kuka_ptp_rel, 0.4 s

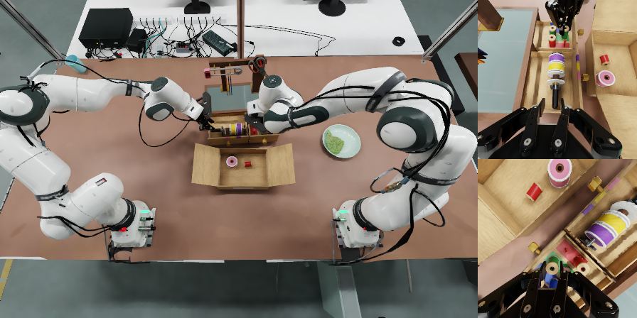R joints 21 26 23 -116 -13 139 -86, 428 -108 74, -1 1 -100, 66 75 0, 35. L joints 43 54 -73 -132 60 150 16, 443 158 101, 3 -45 -89, -100 -7 0, 38. Camera -110 8 1027, 37 1 -93, 0 -100 -1

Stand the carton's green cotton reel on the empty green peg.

R: PTP_REL {A1 2.58, A2 -5.83, A3 0.68, A4 0.46, A5 -0.15, A6 -6.20, A7 7.92}
R: GRIP(36.1)
L: GRIP(38.2)
